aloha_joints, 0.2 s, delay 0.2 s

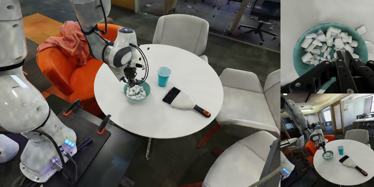R joints -12 22 -1 -143 -5 166 23, 459 -93 105, 1 -1 -100, 51 86 0, 10. Camera -67 -420 756, 58 29 -76, 45 -89 0
[-0.202, 0.382, -0.016, -2.492, -0.094, 2.898, 0.396, 0.12]

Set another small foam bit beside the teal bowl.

[-0.011, 0.326, -0.073, -2.602, -0.043, 2.934, 0.783, 0.00]
